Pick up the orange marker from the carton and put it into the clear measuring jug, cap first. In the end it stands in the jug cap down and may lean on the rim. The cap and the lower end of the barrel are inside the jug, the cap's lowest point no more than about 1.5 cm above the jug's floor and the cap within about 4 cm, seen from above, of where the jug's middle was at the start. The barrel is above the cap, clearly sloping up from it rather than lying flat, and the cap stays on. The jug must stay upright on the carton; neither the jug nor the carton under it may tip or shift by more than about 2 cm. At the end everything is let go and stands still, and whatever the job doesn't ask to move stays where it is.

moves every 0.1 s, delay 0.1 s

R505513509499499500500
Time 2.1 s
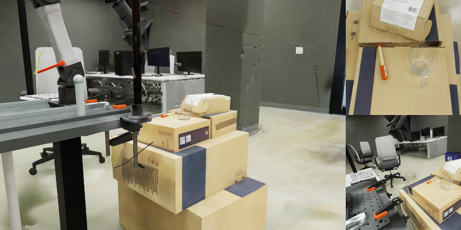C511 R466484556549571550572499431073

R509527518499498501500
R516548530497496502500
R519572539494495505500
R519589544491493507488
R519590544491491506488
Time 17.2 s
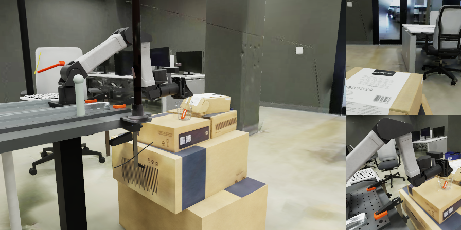C511 R520534590574493567567498426030

R487457489500500501500
R485470487498500502500
R486476487498500503500
R492483492
R497487495
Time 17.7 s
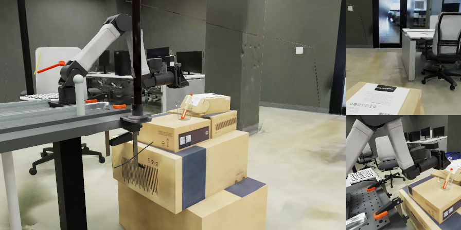C511 R515523586574493567567498426030

R501488498
R501489499
R501488499
R501487499
R501487499
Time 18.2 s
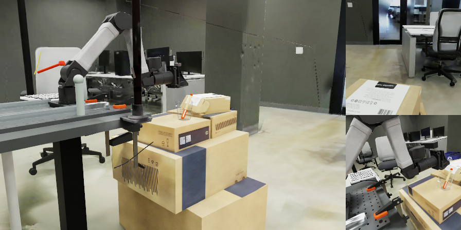C511 R515523585574495567567498426030

R501490499
R501497499
R500504499
R500506499
R500504499
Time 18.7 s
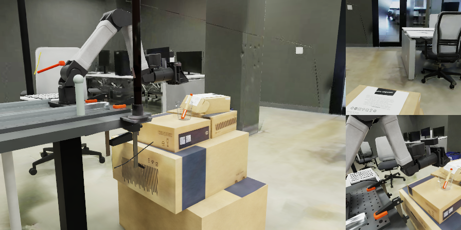C511 R515519585574494567567498426030

R500502500
hold
hold
hold
hold
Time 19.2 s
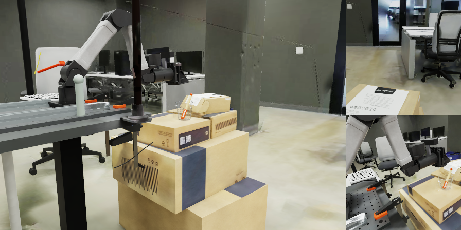C511 R515520585574494567567498426030

hold
hold
hold
hold
hold
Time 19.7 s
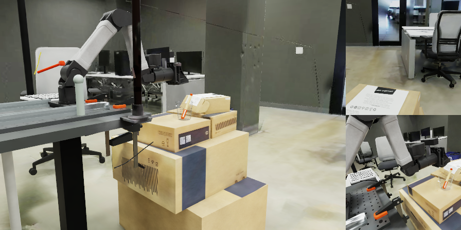C511 R515520585574494567567498426030

hold
hold
hold
hold
hold
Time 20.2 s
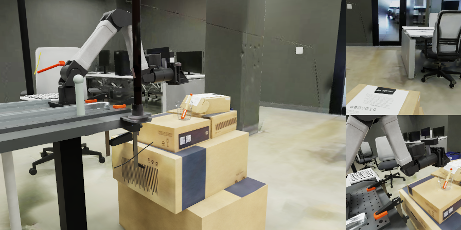C511 R515520585574494567567498426030

done
